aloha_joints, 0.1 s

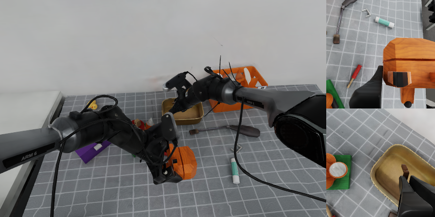R joints 34 130 -98 -1 28 -11, 484 -2 90, 45 32 -84, 66 -75 7, 7. L joints -28 92 -50 -51 45 81, 220 28 152, -6 -61 -79, -98 -13 17, 82. Camera 11 42 616, 66 2 -75, -1 -100 -3
[-0.489, 1.607, -0.868, -0.891, 0.792, 1.413, 0.82, 0.594, 2.269, -1.704, -0.012, 0.483, -0.191, 0.07]

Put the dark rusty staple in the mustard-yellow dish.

[-0.521, 1.616, -0.855, -0.849, 0.710, 1.550, 0.41, 0.569, 2.330, -1.768, 0.086, 0.508, -0.263, 0.00]
